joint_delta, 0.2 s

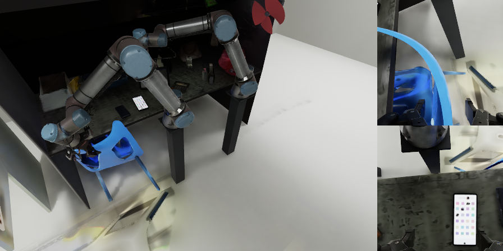R joints 146 -61 73 -102 -90 61, 278 341 200, 0 0 -100, 8 100 0, 88. L joints 171 -62 100 -103 -106 8, 17 793 36, 22 -45 -87, -94 13 -31, 61. Camera -885 761 917, 61 -40 -69, -55 -84 0

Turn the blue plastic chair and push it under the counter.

L500500499502501500499
